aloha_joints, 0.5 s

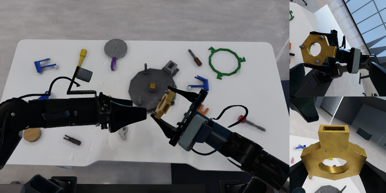R joints 49 58 -34 -19 -14 -10, 211 -36 329, 58 81 -8, 75 -49 45, 74. L joints -27 60 -65 -65 58 10, 165 37 410, 17 -94 -28, -47 -33 82, 100. Camera 2 1 852, 40 2 -92, 2 -100 -1
[-0.475, 1.040, -1.127, -1.129, 1.016, 0.180, 1.00, 0.860, 1.005, -0.601, -0.334, -0.245, -0.171, 0.75]

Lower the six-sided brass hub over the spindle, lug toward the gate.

[-0.475, 1.040, -1.127, -1.129, 1.016, 0.180, 1.00, 0.888, 0.978, -0.600, -0.508, -0.529, -0.416, 0.33]
